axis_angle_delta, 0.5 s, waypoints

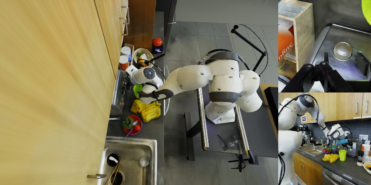R 670 -149 258, 47 -31 -83, -1 93 -35, 52. Camera 532 422 1226, 3 -45 -89, -100 -6 -1

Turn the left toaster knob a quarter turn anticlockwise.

position: -3.1 4.8 2.8; rotation: 0.98 0.18 -0.07 24.4; gripper: 5.2
